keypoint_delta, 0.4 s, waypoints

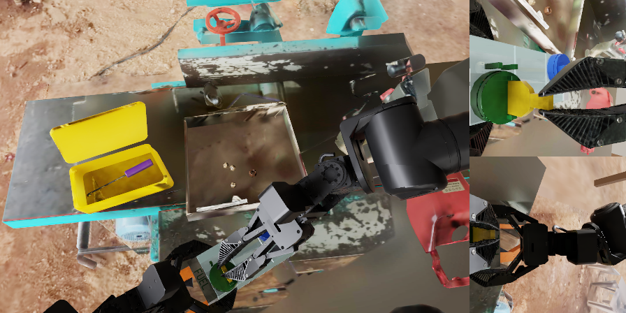R -16 622 122, -69 60 -40, -50 1 86, 12. L -12 725 146, 75 50 44, 51 0 -86, 86. Camera 757, 0 88 48, 100 0 0

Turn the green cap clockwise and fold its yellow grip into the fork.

R502498491486503528501503509 L500500500479500535520500465
